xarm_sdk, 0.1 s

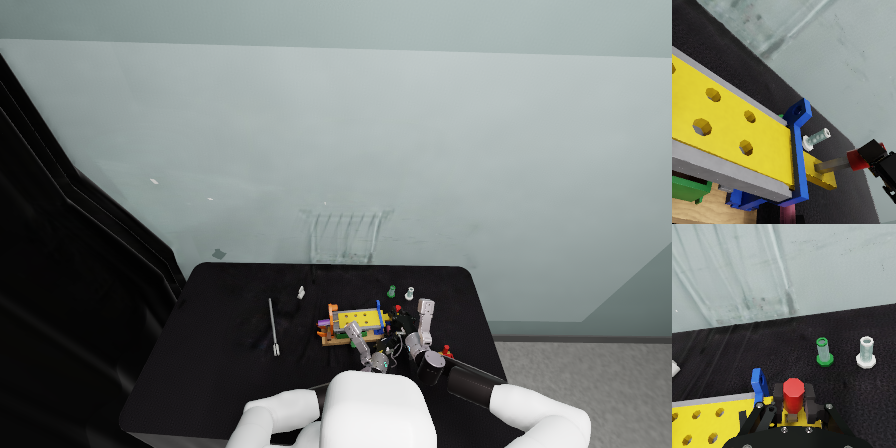R 538 -148 152, 91 24 -33, 16 -95 -25, 18. L 487 -125 65, 85 -30 -44, 11 -70 70, 14. Camera -79 65 1197, 70 2 -71, 5 -100 3
right.set_servo_cartesian([537.8, -148.4, 152.0, -142.3, -65.6, -25.5])
right.set_gripper_position(222)
left.set_servo_cartesian([487.3, -125.2, 65.2, 121.7, -34.1, 51.3])
left.set_gripper_position(175)

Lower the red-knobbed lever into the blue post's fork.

right.set_servo_cartesian([538.0, -148.8, 151.7, -142.2, -65.6, -25.5])
right.set_gripper_position(0)
left.set_servo_cartesian([489.6, -125.4, 65.3, 121.5, -33.8, 51.9])
left.set_gripper_position(0)
